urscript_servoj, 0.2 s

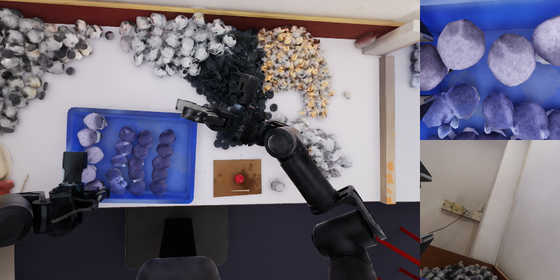R joints -14 -33 39 -85 -93 35 48, 384 -10 258, 19 93 30, 35 22 -91, 62. L joints -2 73 -54 -129 115 30 61, 152 252 79, -1 0 -100, -5 -100 0, 64. Camera 322 -5 854, -2 -12 -99, 0 -99 12
servoj([-0.2435, -0.5778, 0.6836, -1.4845, -1.6270, 0.6061, 0.8406]) # right
rq_move(107) # right
servoj([-0.0295, 1.2807, -0.9373, -2.2514, 1.9999, 0.5293, 1.0720]) # left
rq_move(102) # left

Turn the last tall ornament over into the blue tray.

rq_move(106) # right
servoj([-0.0369, 1.3485, -0.9091, -2.3339, 2.0680, 0.5123, 1.1031]) # left
rq_move(104) # left
